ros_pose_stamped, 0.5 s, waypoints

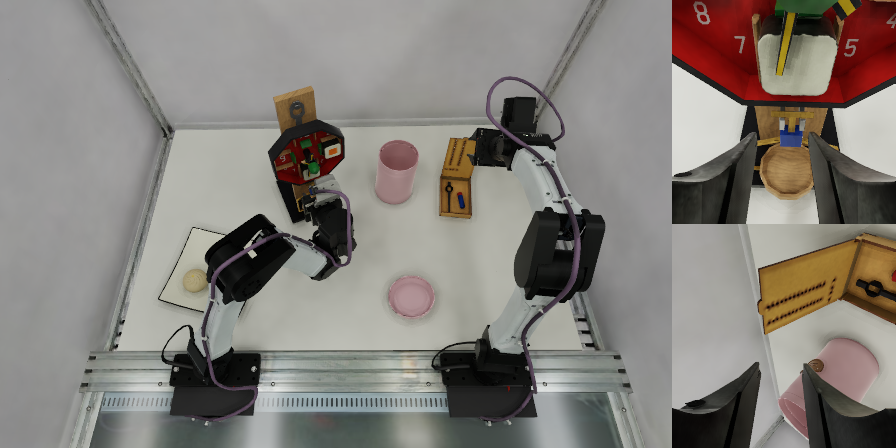R 492 -316 192, 64 -8 -76, -76 9 -65, 31. L 402 86 136, 91 41 0, 41 -91 2, 40. Camera -160 2 970, 49 3 -87, 0 -100 -3
right_pose: {position: {x: 0.4920, y: -0.3158, z: 0.1924}, orientation: {x: -0.622, y: 0.703, z: -0.257, w: 0.227}}
right_gripper: {position: 0.0305}
left_pose: {position: {x: 0.4018, y: 0.0856, z: 0.1362}, orientation: {x: -0.690, y: -0.153, z: -0.694, w: 0.140}}
left_gripper: {position: 0.0405}

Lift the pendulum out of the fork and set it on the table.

right_pose: {position: {x: 0.4917, y: -0.3160, z: 0.1999}, orientation: {x: -0.621, y: 0.701, z: -0.264, w: 0.230}}
right_gripper: {position: 0.0303}
left_pose: {position: {x: 0.4195, y: 0.0876, z: 0.1164}, orientation: {x: -0.698, y: -0.131, z: -0.689, w: 0.144}}
left_gripper: {position: 0.0399}
